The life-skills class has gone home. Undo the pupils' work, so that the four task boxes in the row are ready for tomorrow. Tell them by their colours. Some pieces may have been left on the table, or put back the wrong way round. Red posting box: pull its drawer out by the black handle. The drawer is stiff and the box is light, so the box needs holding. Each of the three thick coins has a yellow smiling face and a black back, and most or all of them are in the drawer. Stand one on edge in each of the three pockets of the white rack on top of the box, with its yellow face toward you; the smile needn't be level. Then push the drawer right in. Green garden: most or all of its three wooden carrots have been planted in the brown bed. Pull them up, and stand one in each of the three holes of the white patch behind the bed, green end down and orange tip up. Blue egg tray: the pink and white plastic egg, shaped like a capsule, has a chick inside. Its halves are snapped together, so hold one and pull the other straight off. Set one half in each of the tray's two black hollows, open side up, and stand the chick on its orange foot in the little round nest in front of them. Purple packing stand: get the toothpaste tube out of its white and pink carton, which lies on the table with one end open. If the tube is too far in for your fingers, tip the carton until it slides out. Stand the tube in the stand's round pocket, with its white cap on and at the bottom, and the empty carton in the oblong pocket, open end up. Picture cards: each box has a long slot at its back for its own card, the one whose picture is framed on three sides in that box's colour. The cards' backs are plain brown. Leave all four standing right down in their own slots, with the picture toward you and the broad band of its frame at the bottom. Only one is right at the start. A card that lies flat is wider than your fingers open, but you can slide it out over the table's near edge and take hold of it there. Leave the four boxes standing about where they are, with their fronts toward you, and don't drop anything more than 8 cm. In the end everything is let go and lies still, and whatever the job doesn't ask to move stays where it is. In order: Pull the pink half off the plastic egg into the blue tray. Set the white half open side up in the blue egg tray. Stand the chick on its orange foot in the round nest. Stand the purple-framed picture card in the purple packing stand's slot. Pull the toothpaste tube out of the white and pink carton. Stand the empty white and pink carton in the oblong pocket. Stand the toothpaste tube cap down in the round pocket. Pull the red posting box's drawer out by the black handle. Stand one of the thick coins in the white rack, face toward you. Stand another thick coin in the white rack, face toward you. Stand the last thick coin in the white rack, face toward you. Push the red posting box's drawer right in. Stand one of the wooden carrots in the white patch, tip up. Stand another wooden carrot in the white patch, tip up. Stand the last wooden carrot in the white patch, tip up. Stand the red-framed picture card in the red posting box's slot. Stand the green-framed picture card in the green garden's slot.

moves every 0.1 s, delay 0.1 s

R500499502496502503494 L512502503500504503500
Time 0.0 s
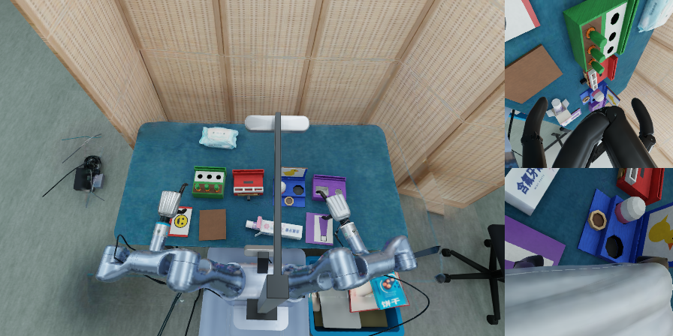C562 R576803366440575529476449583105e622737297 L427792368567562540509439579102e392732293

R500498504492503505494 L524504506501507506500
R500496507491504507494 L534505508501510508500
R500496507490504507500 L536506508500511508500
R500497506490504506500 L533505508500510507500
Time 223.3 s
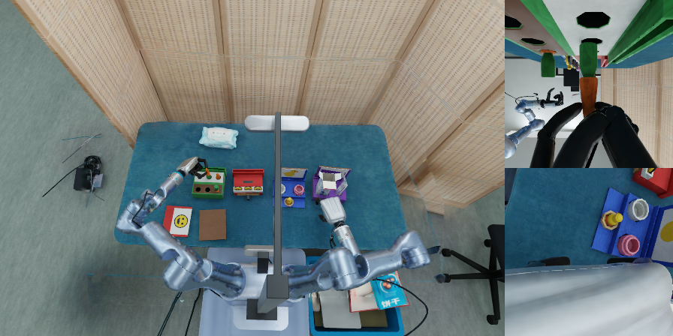C562 R572795357457587524475462589042e625725297 L446805408595531497503500600015e405723326

L500507500
L500506499
L500508498
L500509498
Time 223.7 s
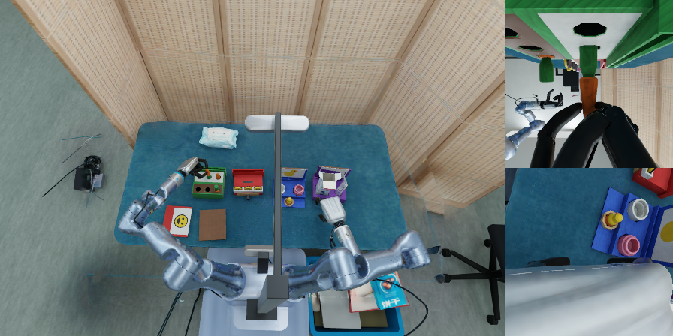C562 R572795357457587524475462589042e625725297 L445807408595531497503500600015e406725326

L500509498
L500509498
L500509499
L500508499
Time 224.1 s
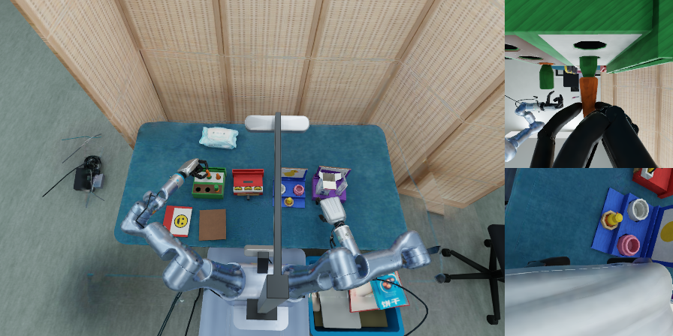C562 R572795357457587524475462589042e625725297 L445810408595531497503500600015e407728326

L500508499
L500508499
L501507499
L501507499
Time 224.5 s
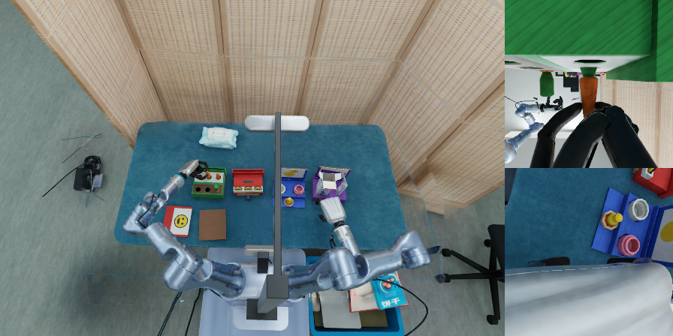C562 R572795357457587524475462589042e625725297 L445812408595531497503500600015e408730327

L501508499
L501507499
L501504499
L500502499
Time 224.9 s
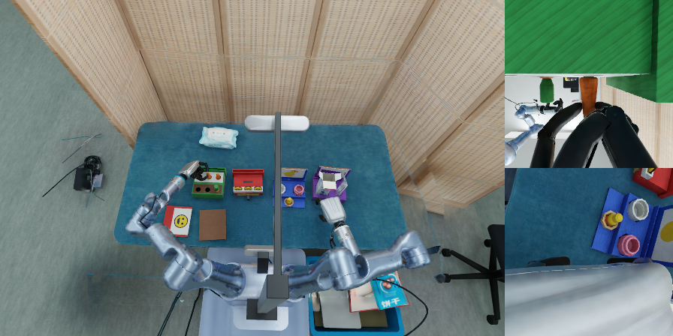C562 R572795357457587524475462589042e625725297 L445814408595531497503500600015e409733327

hold
hold
hold
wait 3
L500501499500500500524
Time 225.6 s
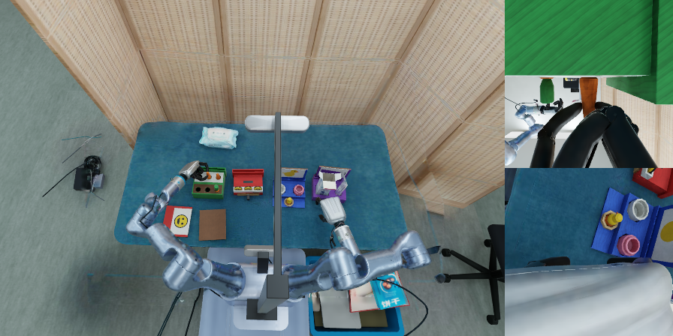C562 R572795357457587524475462589042e625725297 L445814408595531497503500600015e410733327

L500501499500500500524
L500501500500500500511
hold
hold
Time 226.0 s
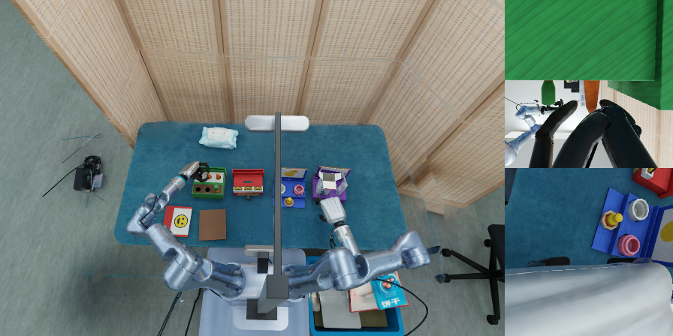C562 R572795357457587524475462589042e625725298 L445815408595531497503500600028e409733327

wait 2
R486502503497498501500 L492490501
R472505507495495501500 L483481501
R464504511495493504500 L476480498501499502500
R465504512495493505500 L477484492502499504500
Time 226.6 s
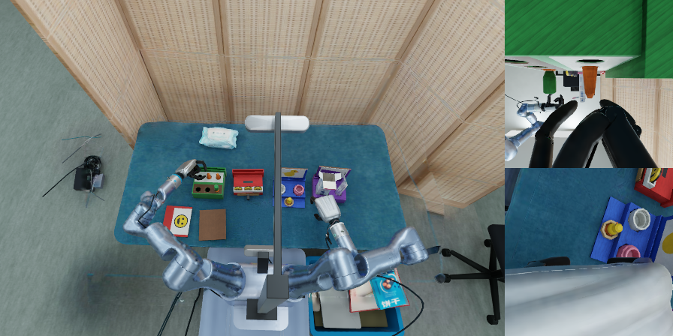C562 R563797360454587517471467590042e623725302 L440809408595532497503500600028e407728326

R465504512496493505500 L477485490502498503500
R475502508497495504500 L483488495
R477501510498495504500 L484492488504498505500
R472500514498494506500 L482494479506497508500
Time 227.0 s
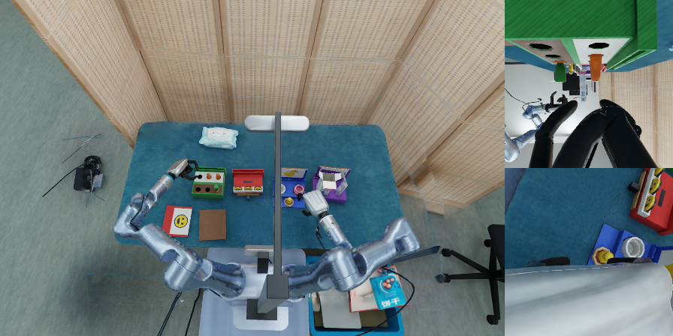C562 R553798363448585510466469589042e620726309 L433805405593536500502496600028e402723322

R466499516498493507500 L476493476505495507500
R477500511499495505500 L483494485503496504500
R477500511498496504500 L485494485504496504500
R472501513497495504500 L482493480506497507500
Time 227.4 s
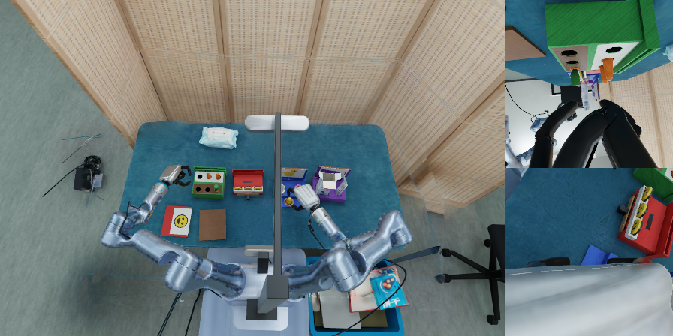C562 R542797369440580503462468587042e616727316 L426803397589546506498490599028e396719314

R466499516497494505500 L476493476505495507500
R477501511498496502500 L484494484504497505500
R477501510498497501500 L485494484504497505500
R471503512496496502500 L481494480506497508500
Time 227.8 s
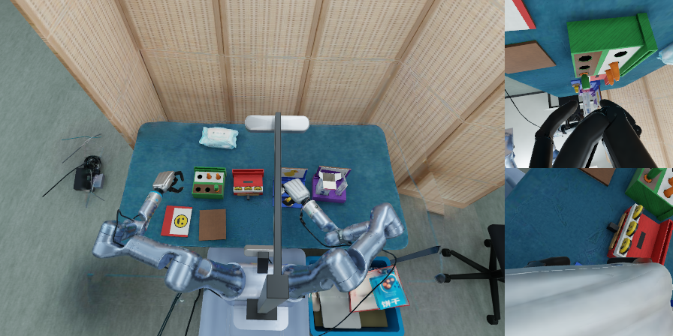C562 R531798374436577496459470586042e611728322 L419801388583554513496482598028e392716305

R465502514495495503500 L476494476506495508500
R476501509497497501500 L484495484504496505500
R476501509497497501500 L485494485504497505500
R470502511496496502500 L481493480506497507500
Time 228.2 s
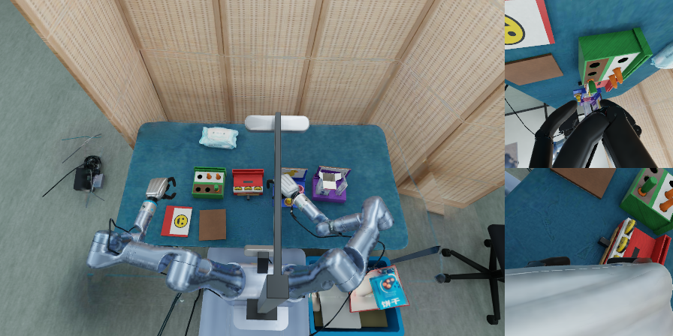C562 R519799379434575488455474585042e604729329 L411799380576561522494474596028e390715297

R465501513496495502500 L477494475506496508500
R476501508497497501500 L485497482504497506500
R476501508498497501500 L487496484504498505500
R470502510496497502500 L483495481505497507500
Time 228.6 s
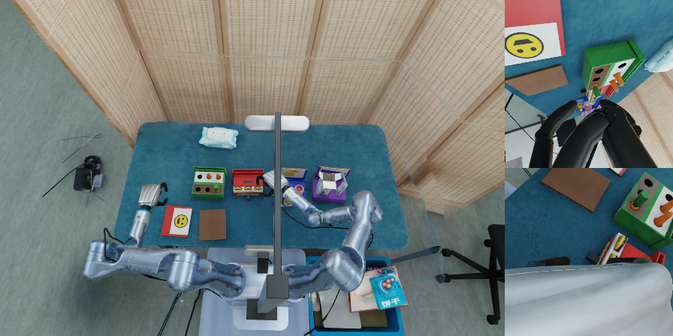C562 R508799383434572481451477584042e596729334 L404797373569566530493466594028e389715290

R464500512496496503500 L479496477505496508500
R475500508497498502500 L487497483503498505500
R476502507497499500500 L490498488502499504500
R469503508495500500500 L490497489503498504500
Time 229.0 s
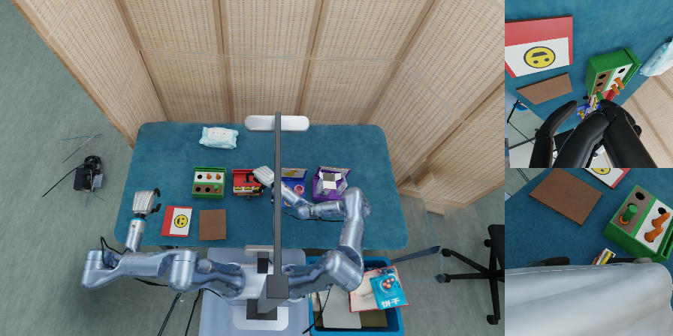C562 R497800387432570476449479584042e589730338 L398796366562570535492461592028e389716285

R463502508495499501500 L489498488503498505500
R474501504496499501500 L493499491502499503500
R476503505495500500500 L497500496
R470504507494502499500
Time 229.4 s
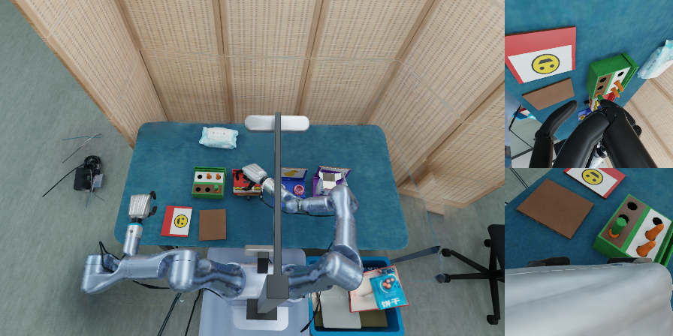C562 R486801390432567471449485585042e578731341 L394795363558572539493457590028e389717283

R463504506493502499500
R473503503495501500500
R476504503496501499500
R475507504495501498500
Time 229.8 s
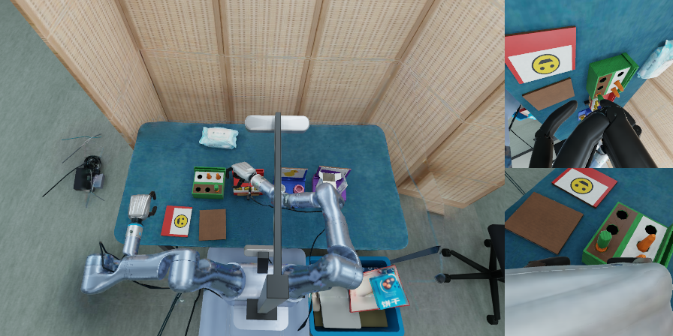C562 R473803393432566468452493587042e565730343 L394795363558572539493457590028e389717283

R474506501495501499500
R479505501496501499500
R484504501497501499500
R489506499
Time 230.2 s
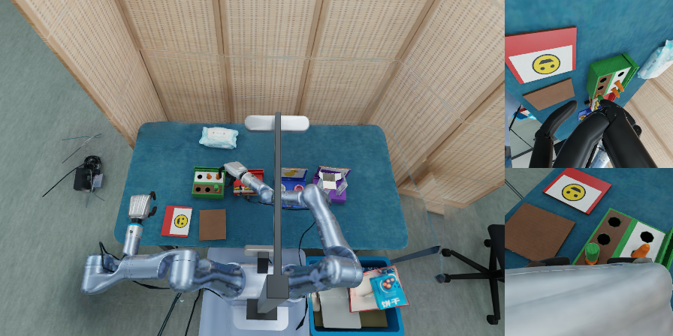C562 R465804394432565465453498588042e556730342 L394795362558572539493457590028e389717282

R493508497
R495508497
R495506498
R495505498
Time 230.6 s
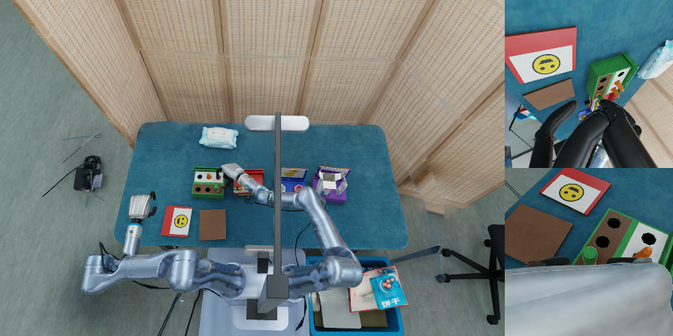C562 R462807394433565465453499588041e552732341 L394795362558572539493457590028e389717282

R494505497499500500500
R494506498
R496504498
R498501498
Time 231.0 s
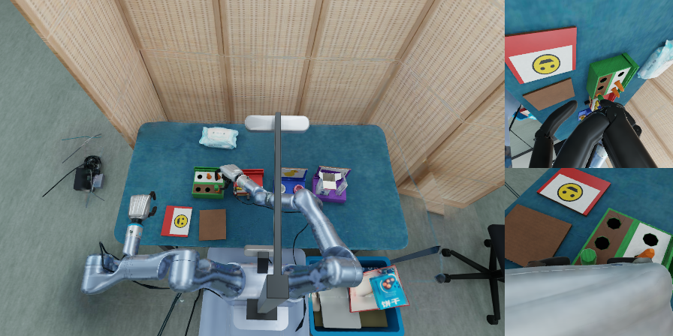C562 R461809393433565464453500588041e550734340 L394795362558572539493457590028e389717282

R499499500
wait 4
R496507498
R492514496
R490517492
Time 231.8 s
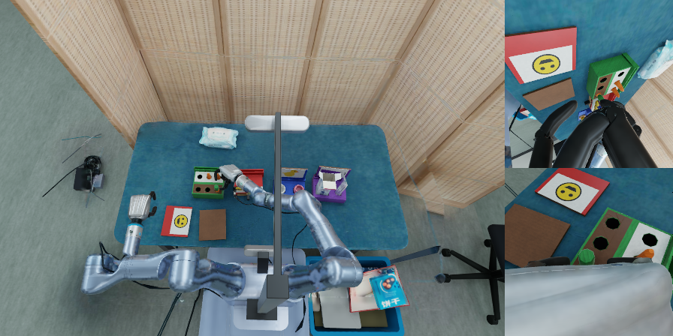C562 R459812393432565465453500589041e548737339 L394795362558572539493457590028e389717282

R491515493
R495508497
R498503498
R500500500500500500468
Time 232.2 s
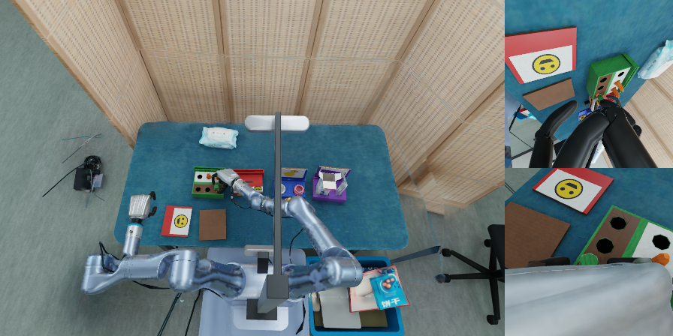C562 R457816391433565464453500588041e545741336 L394795362558572539493457590028e389717282

R500500500500500500468
R500500500500500500493
R500500500500500500493
R500500500500500500493
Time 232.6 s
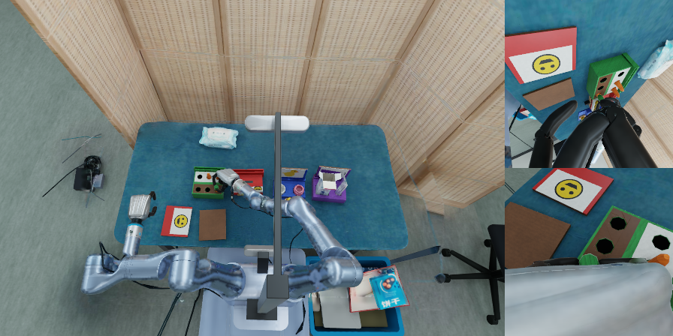C562 R457816391433565464453500588020e545740336 L394795362558572539493457590028e389717282

hold
R500490500 L509499501499501496500
R500480500 L517499502498502491500
R500472501 L527498504497503486500
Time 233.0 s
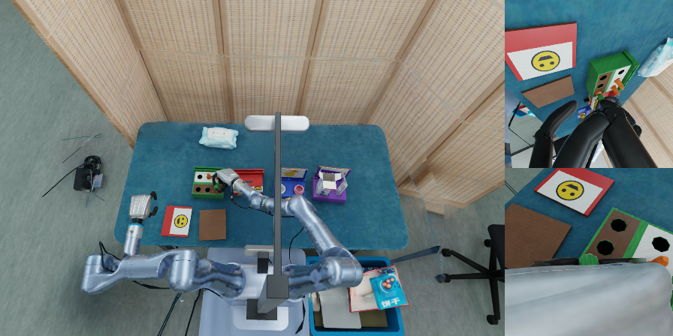C562 R456813391433565464453500588020e546738337 L397795362561569538491458590028e389717283

R501471501 L533498505497504483500
R502468501 L537497506497504483500
R503465501e505464510 L536498505496504483500
R502478501 L521499503498502490500
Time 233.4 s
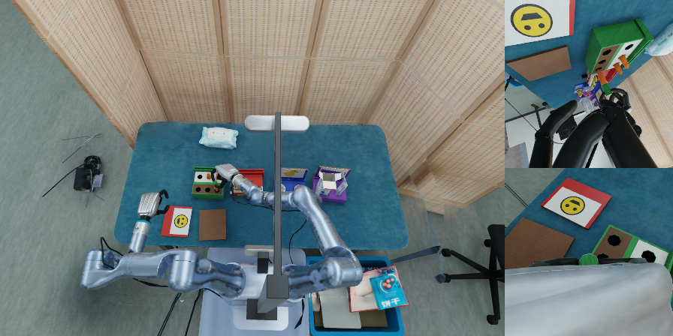C562 R457801390433565464453500588020e549728342 L410794364578554532486465593028e389716286

R515487498499502508490 L520499503498503491500
R528490492497503515490 L530498504497503485500
R523492498498503510490 L523499504498503490500
R522493498498503511490 L523500503497503489500
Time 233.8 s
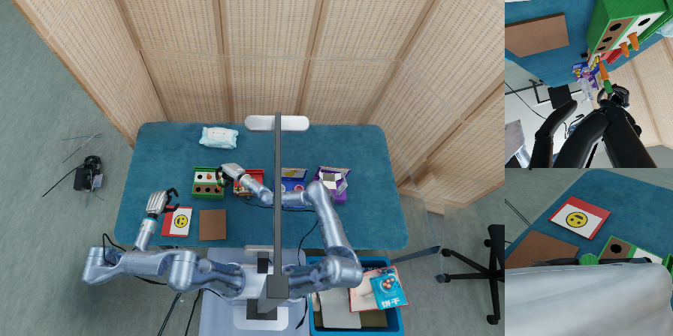C562 R463795389425555464455497589020e561728343 L420793366587540527484471594028e389717289

R527493492497503517490 L530499504497503484500
R536497492496504518490 L537498505497504482505
R535495492496504518490e546534475 L537498505496504482505
R521498494498502510490e524518485 L522499503498503490500
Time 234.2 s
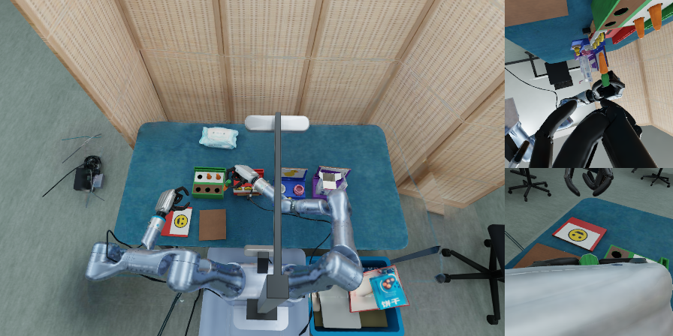C562 R476791386411530466462491592020e580740337 L434792368596517522482480596030e390720292

R521499494499502509490 L523500503498503490500
R527494491497503516490 L529498504497503485500
R522500495499502509490 L522499503498503490500
R521499495500502509490 L522500503498503490500
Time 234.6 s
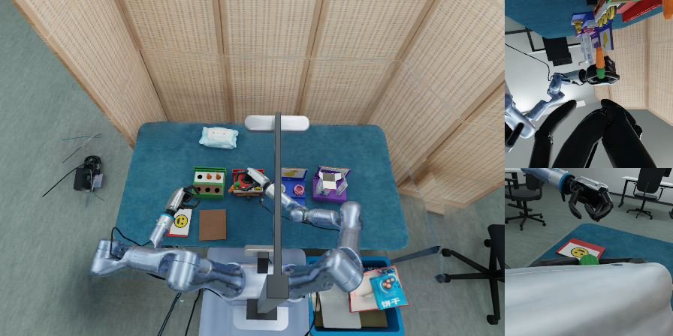C562 R484790384406516468467488594020e589747329 L442791368598503518483485597030e391724295

R527494492497503516490 L530499504497503485500
R535499491497504516490 L538498504497504483500
R534497490498504516490 L536498505497504483500
R519499493499502509490 L522499503498503490500
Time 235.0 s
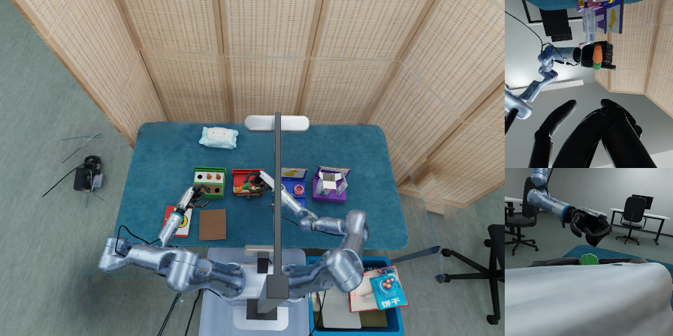C562 R495787381404492473474486596020e594752323 L454790370597483514484493599030e393730299

R520499494499502510490 L522499503498503490500
R527494491497503516490 L529498505497503484500
R520500494498503509490 L523499503498503490500
R518498494499502509490 L523499503499502490500
